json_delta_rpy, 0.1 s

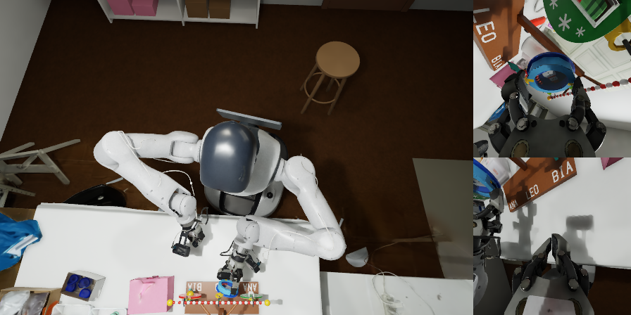R 360 -84 131, 53 36 -77, -1 -90 -43, 0. L 485 80 174, 96 -12 -26, 28 58 76, 85. Camera 328 77 1340, -31 -8 -95, -25 97 0

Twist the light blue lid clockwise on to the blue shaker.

{"left": {"position": {"x": 3.0, "y": -0.1, "z": -2.5}, "rotation": {"roll": -1.5, "pitch": -1.3, "yaw": 0.9}, "grip": 0.37}}
